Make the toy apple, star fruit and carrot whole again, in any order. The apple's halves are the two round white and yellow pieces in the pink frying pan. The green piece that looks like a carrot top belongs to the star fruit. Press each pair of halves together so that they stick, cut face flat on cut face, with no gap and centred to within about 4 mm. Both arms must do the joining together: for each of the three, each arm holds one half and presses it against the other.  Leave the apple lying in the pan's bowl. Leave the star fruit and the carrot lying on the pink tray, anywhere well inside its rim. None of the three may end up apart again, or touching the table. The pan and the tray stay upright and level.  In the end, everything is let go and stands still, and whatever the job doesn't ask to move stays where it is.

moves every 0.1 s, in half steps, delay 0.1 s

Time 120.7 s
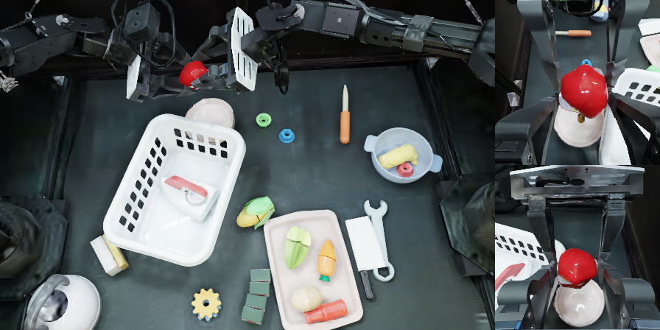C563 R473645370421562501498495600046 L473650370585553504501506400051

R508522507 L492486501
R508528507 L492482503
R509530509 L492482505
R511536511496504496490 L491478509
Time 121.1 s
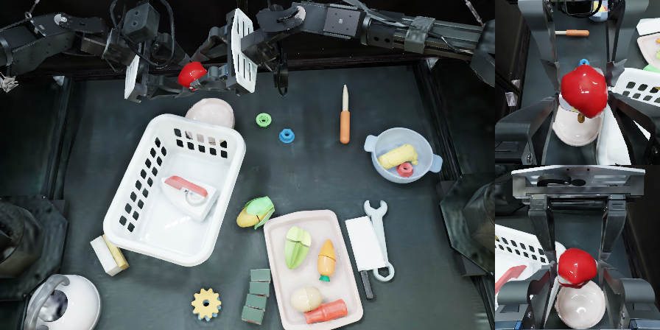C563 R472645369420560501497495600046 L473649369585553503501505400051

R511540511496504496490 L491476511
R513546511496502494490 L493474512
R513546513499502492490 L493472514504496500490
R515554513497502490490 L493468516504496498490
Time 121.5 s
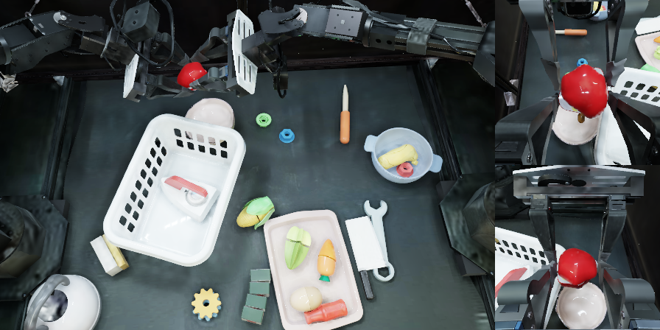C563 R472644368419558502498495600046 L473649369584554502500504400051

R515556511497502490490 L495468516506496498490
R500500500500500500490 L500500500500500500490
L500500500
R502506500
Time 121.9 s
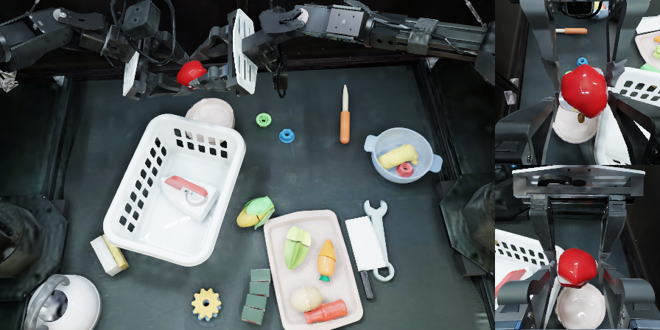C563 R472644368418557502499494600046 L473648369583555502500504400051

R502508500 L498498502
R502510500
R502514500496502496490 L496494502504498502490
R504516500492502495490 L494494502506498504490
R504522500494502496490 L494490502506498504490
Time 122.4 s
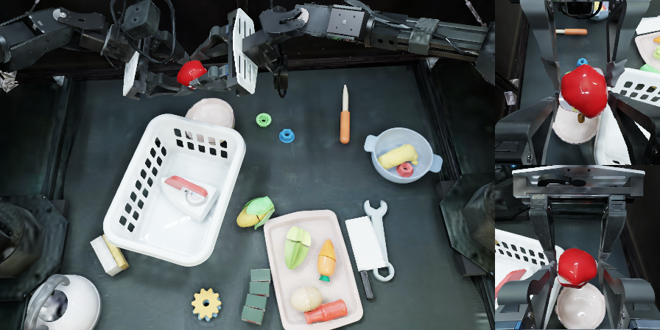C563 R472643368418558502499495600046 L473648368583555502500505400051

R506524504 L494486504
R506526506 L496484506
R506530506 L500482506
R507534509 L501478508
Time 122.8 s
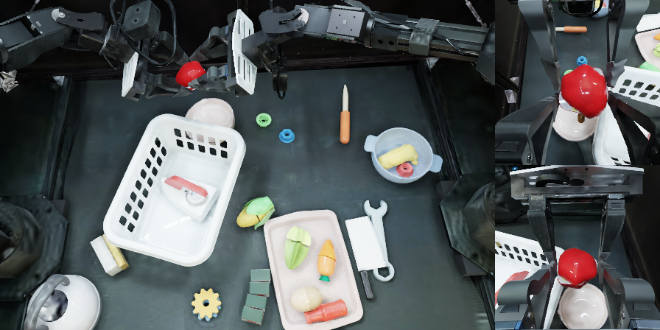C563 R472643368418557502499496600046 L472648368582557503500505400051

R508536507 L502476506
R510540507 L502472506
R512544507 L502470504
R512546507496500494490 L502468506504498496490
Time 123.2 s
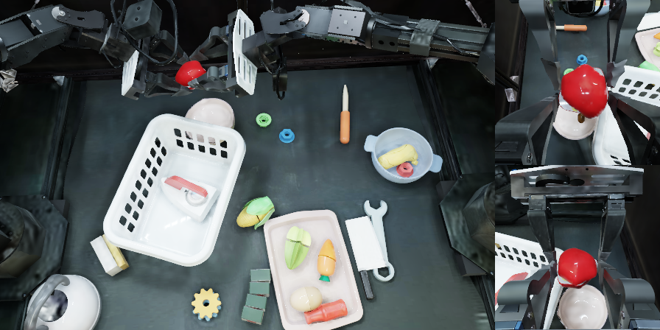C563 R472643368417556502500495600046 L472647368581558503500505400051

R512550507496500494490 L502466506504498496490
R513556509497500492490 L501464508504498494490
R515560511497502490490 L501462508504498494490
R515564513497502490490 L503458508506498496490
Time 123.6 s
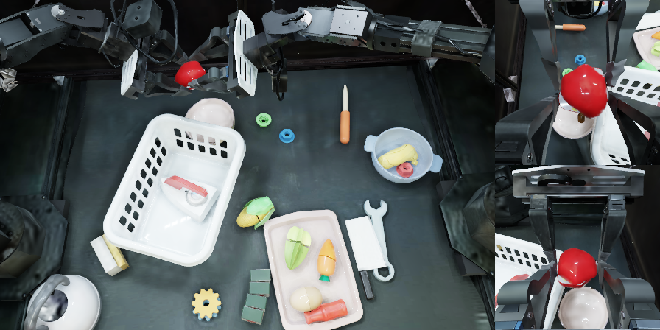C563 R472642367416554502499495600046 L472647367581559502500504400051

R500500500500500500490 L500500500500500500490
R500500500
R502508502
R500512502
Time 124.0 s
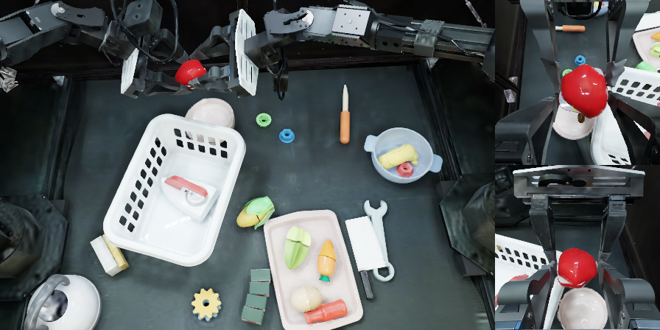C563 R472641367415553502499494600046 L472646367581559502499504400051

R500514502
R500514504
R500512502
R498508504 L500504500
R498508502 L500506500
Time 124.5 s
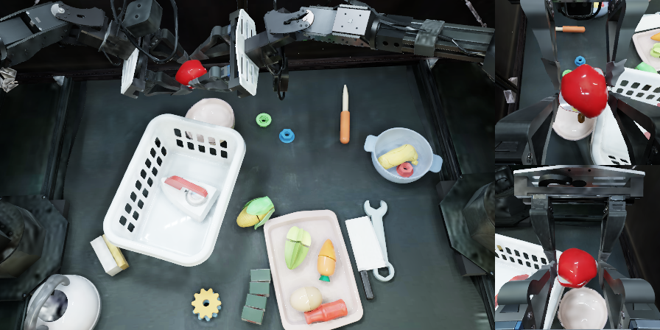C563 R472641367415553502499494600046 L473646367581558502499504400051

R496506504 L500508500
R494502502 L502510500
R496502502 L500512502
R494500500 L502514500
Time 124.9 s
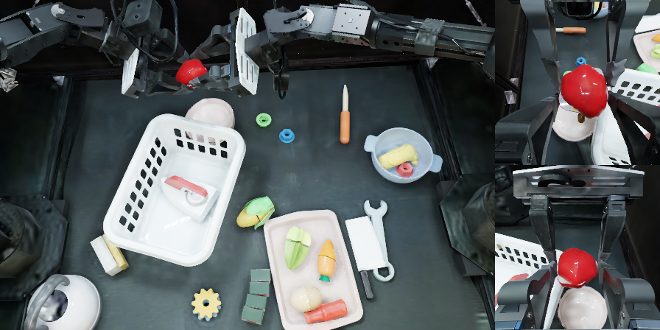C563 R473641367416554502499494600046 L473646368582558502500505400051

R492498501 L502516500
R492496501 L502518498
R490496499 L502522498
R490494499 L502524496496502506490
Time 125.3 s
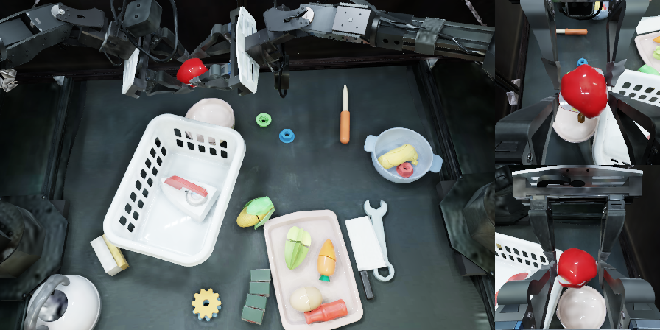C563 R473641368416555503499494600046 L473646368582557503500505400051

R488492499 L502526496496502506490
R488492499 L502528498498500506490
R486488501 L502530496496502506490
R486488499 L502532496496502506490
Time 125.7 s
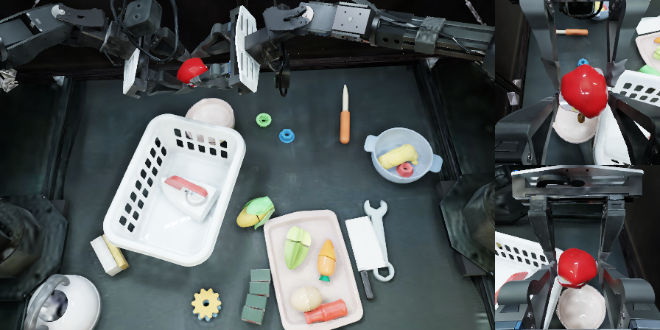C563 R473641368417556502499494600046 L473646368582557504501506400051

R484486497 L504534494496502506490
R484486497 L504536494496502506490
R482482495 L504538494496502506490
R482478493500500506490 L504538494496502506490
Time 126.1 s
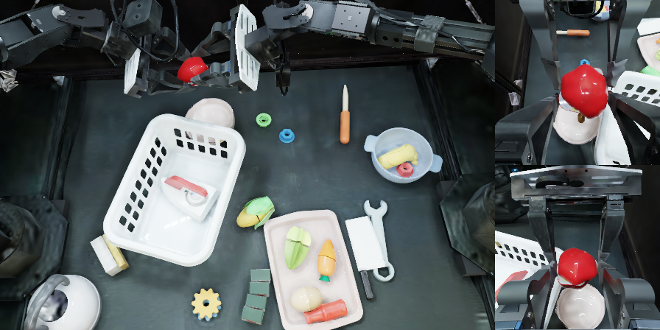C563 R473641368418557502499494600046 L474646369583556505502506400051

R480478493500500506490 L505540492495504508490
R480478493500500506490 L503538490493504508490
R480480493500500506490 L503538492495504508490
R486488495 L503532490495504508490
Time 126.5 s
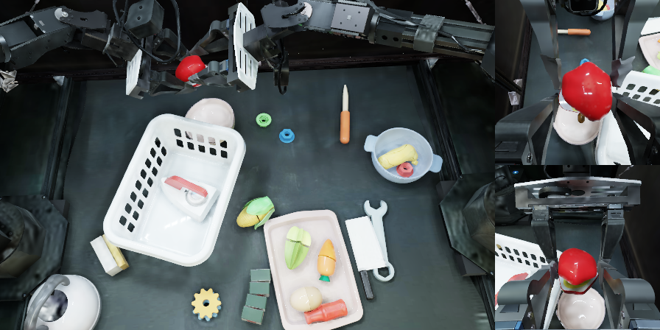C563 R472640368417556502499494600046 L474647369583556505502506400051

R490490499 L501530490495504508490
R490490501 L503530490496504506490
R490494501 L503528488496504506490
R494498500 L503522490496504504490
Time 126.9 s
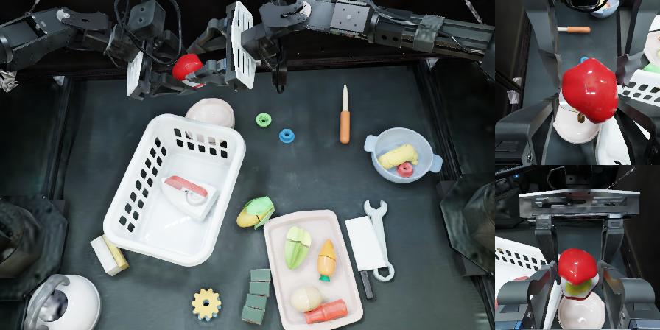C563 R471638368416555503499494600046 L474649369582557504501505400051

R496502498 L500514494
L500506496
hold
hold
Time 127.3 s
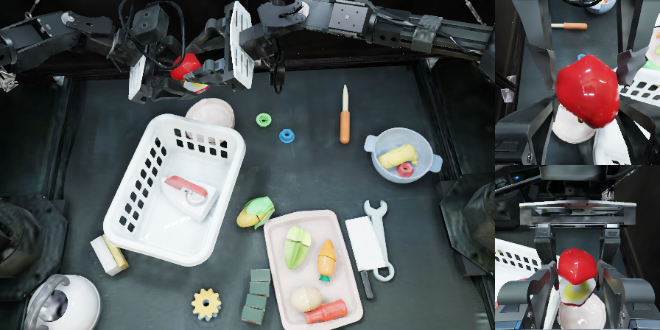C563 R471638367416554502499494600046 L474651368581558503500504400051

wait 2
R502506500 L498494500
R504510500502500500490 L496490500498500500490
R506514500 L494488500
R508518501 L496486504
R508520499 L496482506
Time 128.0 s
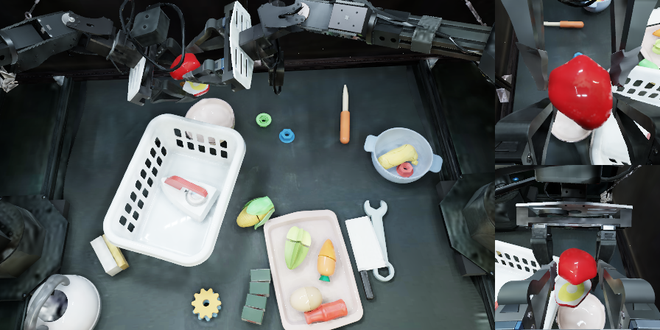C563 R470638368415553503500494600046 L474651367581559501499503400051

R508516499 L495478508
R510514501 L497476508
R510518501 L495476510
R508516499 L495476510
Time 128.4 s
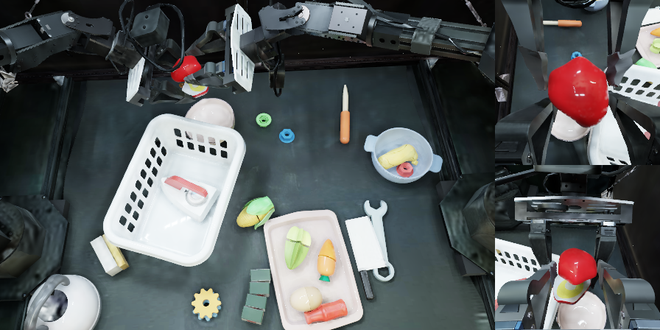C563 R471639367416553503500494600046 L473651366580560500498502400051

R510516501 L497474512
R510514503 L497472512
R510512503 L497474512
R508510501 L497474514
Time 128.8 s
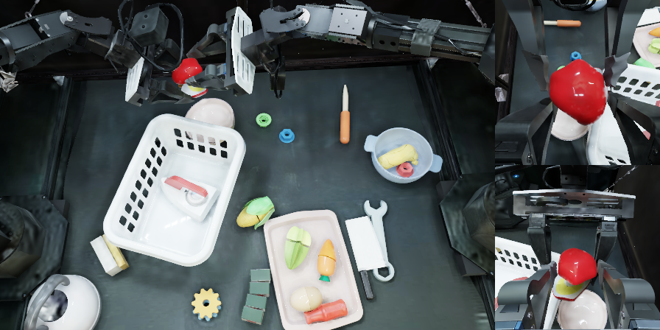C563 R471641367416554503499494600046 L473651366580560499498502400051

R508508503 L497476514
R508508503 L497476514
R508508503 L497478514
R506506500 L497478516
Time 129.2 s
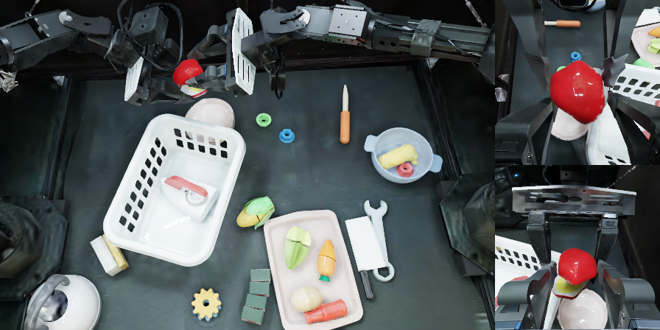C563 R471641367416554503499494600046 L473650366580560500498502400051

R504502500 L499482512
L500490506
R502496502 L502492502
R500494500 L502494500
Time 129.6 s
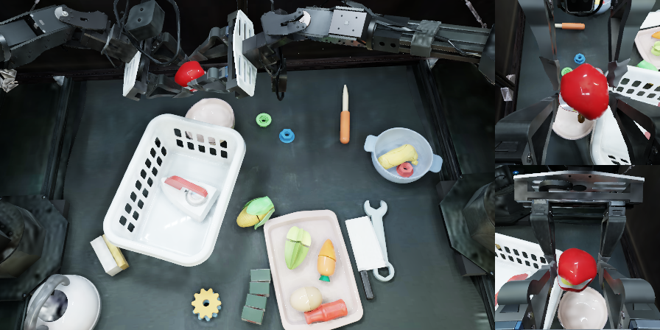C563 R472642367416554503499494600046 L473648367581559501500503400051

R500494500 L502494500
L502496500
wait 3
R502502500 L500496500
R502506500 L498492500
R502510498 L498492498
R504514498500498500490 L496490500498502500490
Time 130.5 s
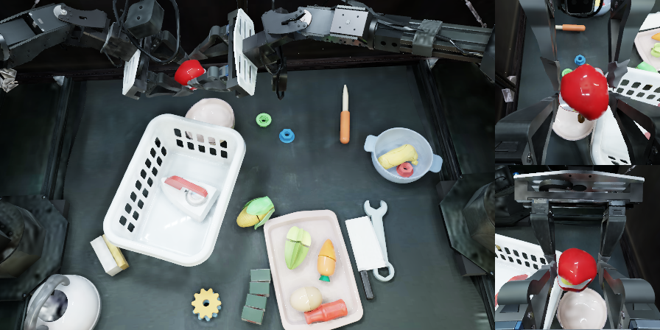C563 R472641367416554503499494600046 L473647367581559502500503400051

R506520500 L496488500
R506524502 L494488502
R508526505 L494488504
R508530505 L494486504
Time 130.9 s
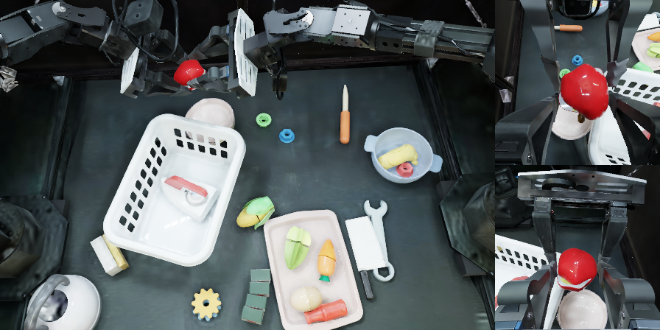C563 R472641367415552502498493600046 L472646367581559500498501400051

R508530505500500496490 L494482504
R508530505 L494482504502498500490
R510536505500500494490 L494480506
R510542505499502492490 L496478506504498502490
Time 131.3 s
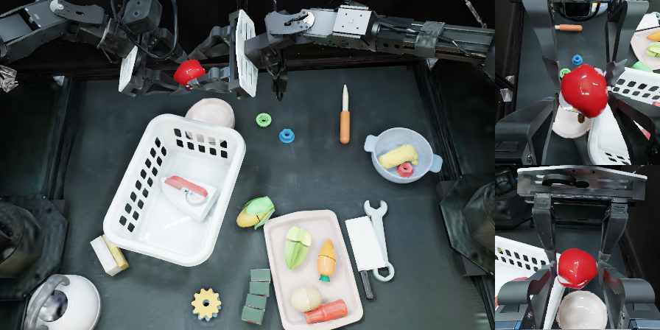C563 R472641367414551503499493600046 L472645367580560499498501400051

R508546505497500492490 L498478506506498504490
R506552504495500492490 L502474506506498504490
R506554502495500492490 L504472506508498501490
R508562503495500492490 L504470506506498498490
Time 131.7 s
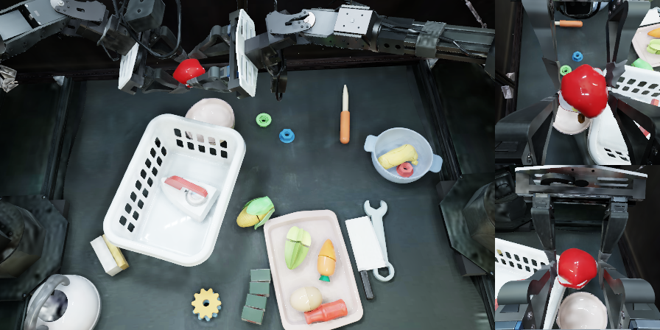C563 R472640367413550503499493600046 L472645367578563500499502400051

R508564501495498492490 L502468504506500496490
R508566503495500492490 L502466504504500494490
R510570501495500490490 L504462504504498494490
R510574501495500488490 L502460506504498494490
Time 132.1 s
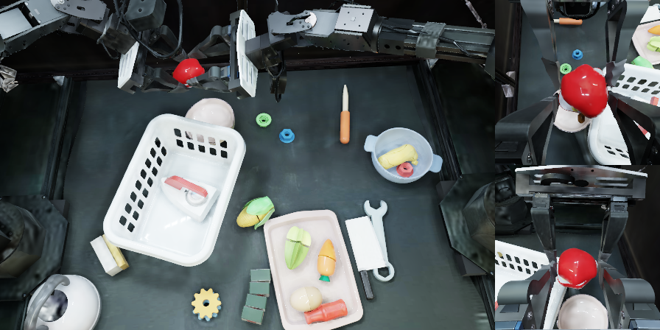C563 R472640367412547503499493600046 L471644367577564500498502400051

R500500500500500500490 L500500500500500500490
L500500500
R502510502
R502512500
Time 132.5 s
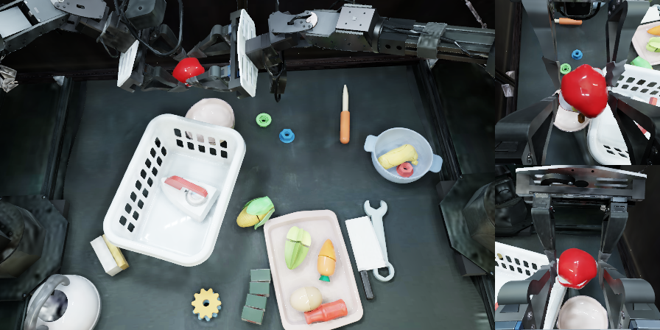C563 R472639367412547503500493600046 L471644367577564500498501400051

R502512502
R500510502 L500500502
R500506502 L502504500
R498504502 L502506500
R498502502 L502508500
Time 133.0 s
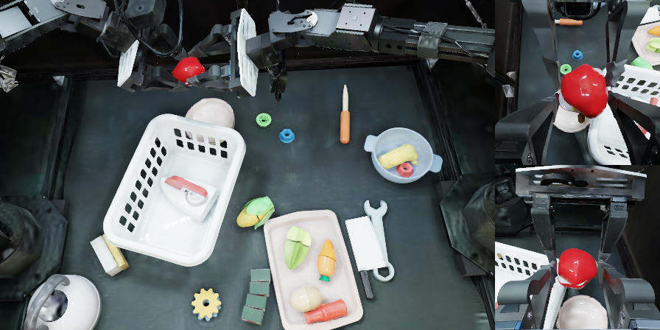C563 R472639367412547503500493600046 L472644367577564500498502400051

R496504500 L502508498
R496504498 L500510498
R496504498 L500510496
R496506498 L500510496
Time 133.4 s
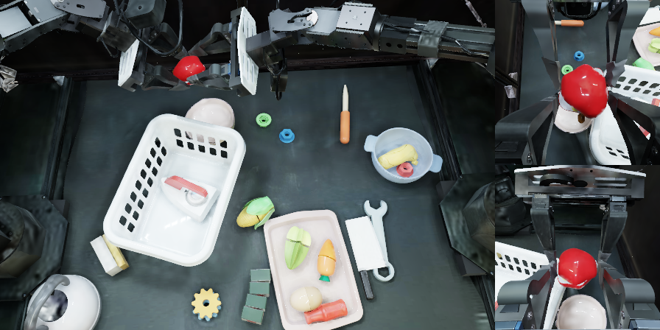C563 R472639367412547503500493600046 L472643367577564501499503400051

R496506498 L500510496
R496506496 L500510496
R496506498 L498510498
R496506498 L498508498
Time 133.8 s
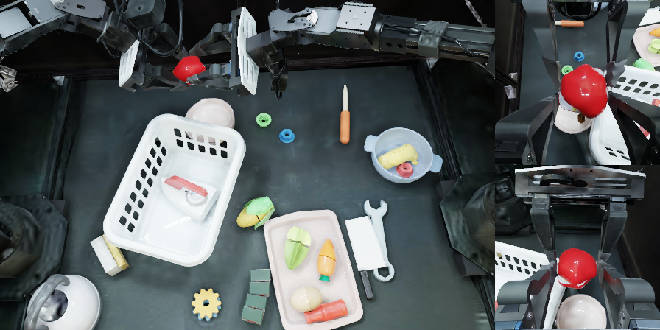C563 R472639367412548503500493600046 L472644367577563501499503400051

R496504498 L498508498
R498504500 L500506498
L500506500
L500504500
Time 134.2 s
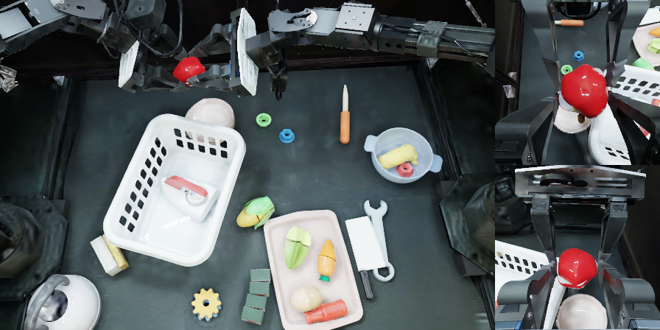C563 R472640367412548503499493600046 L472644367577564501499502400051

L500504500
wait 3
R498496498 L500504500
R498492500 L500506500
R496490500 L502508500
R498488500 L502508500
R498486500 L504506498
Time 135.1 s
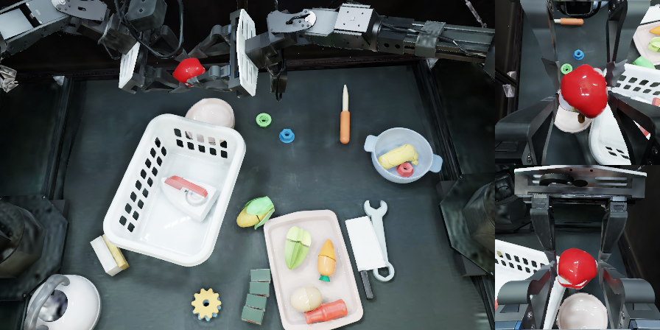C563 R472640367413549503499494600046 L472645367577564500499502400051

R496484500 L504504498
R496486500 L502506500
R496486500 L502506500
R496484500 L502506498
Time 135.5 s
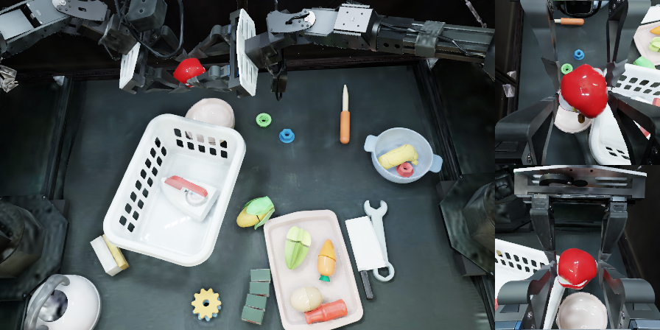C563 R472641367413549503499494600046 L472645367577564501499502400051

R496482498 L502502498
R496486498
R496484498
R498486498
R498486498
R498486498
R498490498 L500500498
R500494498 L500496498
R500498498 L500492498
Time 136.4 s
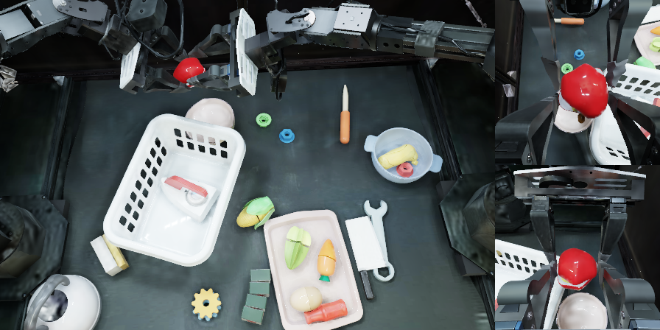C563 R472640367413549503500494600046 L472645368577564501499502400051

R502502498 L498488498
R506510498 L500484498
R506516498 L502482500
R506522500 L506478502
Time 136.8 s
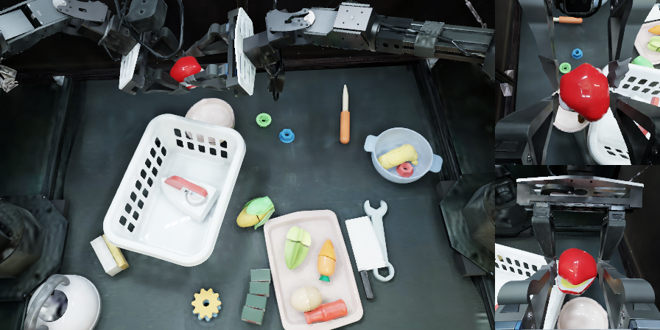C563 R471639367412547502500494600046 L471646367577564499499501400051

R506528500 L508474505
R506532500498500498490 L510472505
R504536500 L514472505
R506544500498500494490 L516468505
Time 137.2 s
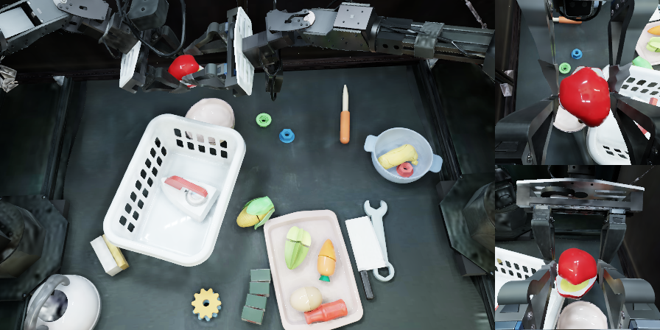C563 R470637367410544503500493600046 L472645367576565499499500400051

R506550498499500492490 L516468505
R506554496499500492490 L518466505
R506560496499500490490 L520464503
R506562494497500490490 L522462505504500494490
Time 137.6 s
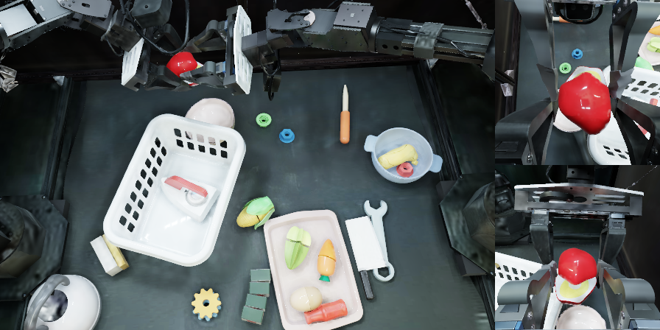C563 R469637368409542504501493600046 L473644367575566499499500400051

R507564490497498490490 L524460504504500494490
R500500500500500500490 L500500500500500500490
R500500500 L500500500
R502506498 L502496500
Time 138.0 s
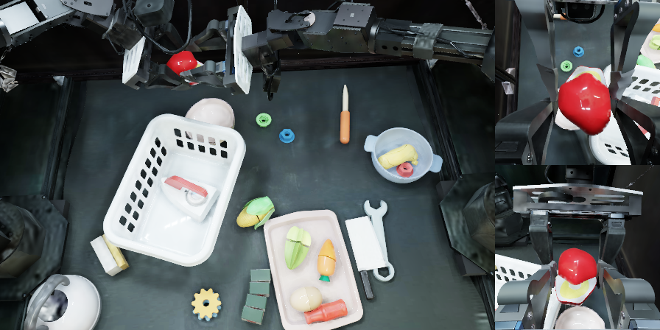C563 R469637368409541505502493600046 L472645368574567499499500400051

R502510498 L502494500
R502512498 L502494500
R502512498 L502494500
R506512498 L498494500502500502490
R510514499498498496490 L494492500
R512514501 L490492501504502502490
R516514503496498496490 L486490501506502502490
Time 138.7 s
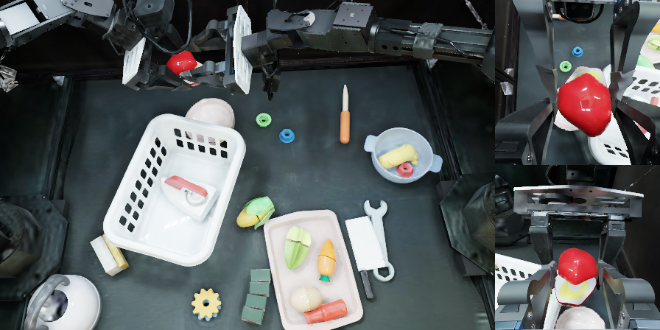C563 R469637368409541504501493600046 L473645368574567499498500400051

R516512505 L488490503
R516512505 L490488503
R514510505 L492488503
R512508505 L492488503
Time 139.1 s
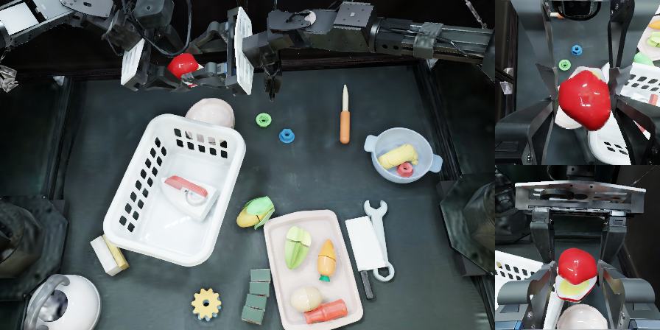C563 R470637367409542503500494600046 L472645367573568499497501400051

R512506507 L492490503
R512506507 L492490503
R510506505 L494490504
R506504504 L496492504
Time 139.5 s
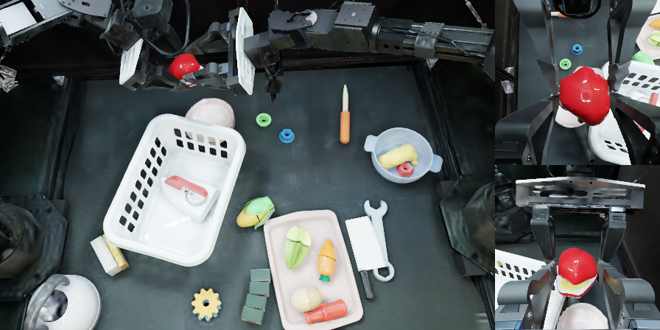C563 R470638367409542503500494600046 L471644367573568499497502400051

R504504504 L500496500
L502496500
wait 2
R502506500 L500494498
R502508500 L500490498
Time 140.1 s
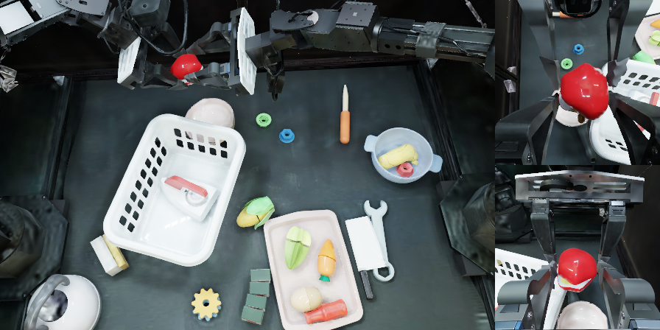C563 R471638368410543503500495600046 L471644368573568500498502400051

R502510502 L500488500
R504512502 L498486502
R504514502 L500484502
R504518502 L500480504
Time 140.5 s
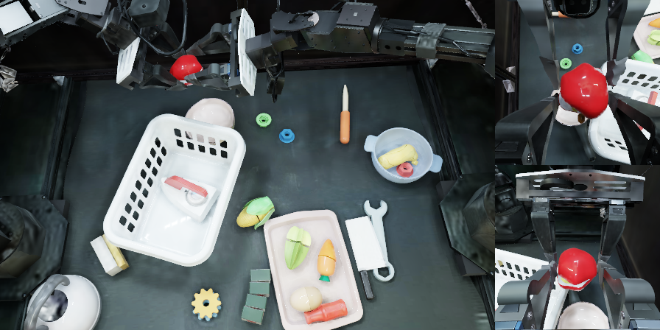C563 R471638367409542502500495600046 L471644367573568499497502400051

R504518506 L502476506
R504520506 L502478506
R504524504 L503474508
R504528506 L503472508
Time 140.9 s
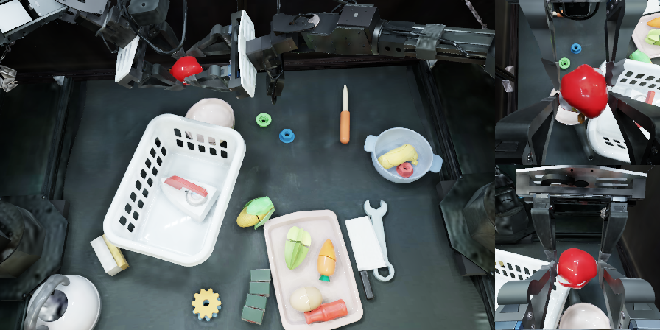C563 R471638367409541502500495600046 L470643367572569498497501400051

R506534506 L503472508
R506540506498502494490 L505470508
R506544506498502494490 L507468509
R506550504499502492490 L507468511502496498490
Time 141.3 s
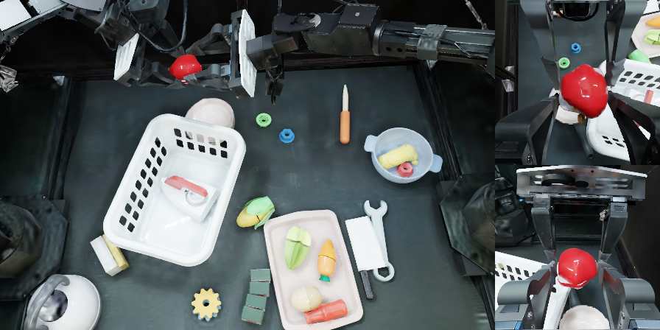C563 R471637367408539503501495600046 L470642367572570498496501400051

R506552504499500492490 L509466511
R500500500500500500490 L500500500500500500490
R500500500 L500500500
R500506500
